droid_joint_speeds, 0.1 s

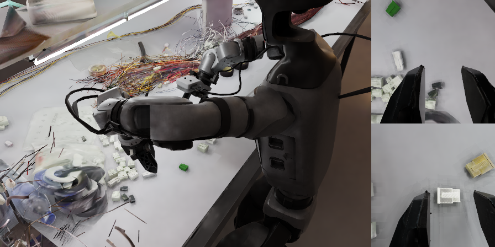R joints -56 -52 53 1 36 32 44, 293 -58 28, 10 63 -77, 99 -17 -1, 41. L joints -131 87 -143 3 -30 -42 -72, 201 213 111, -25 -24 -94, -71 70 0, 33. Camera -156 624 656, 43 -65 -63, -83 -55 0

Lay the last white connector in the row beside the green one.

[0.03, 0.01, 0.01, 0.03, -0.02, -0.04, -0.02, 0.48, 0.00, 0.00, 0.00, 0.00, 0.00, 0.00, 0.00, 0.59]
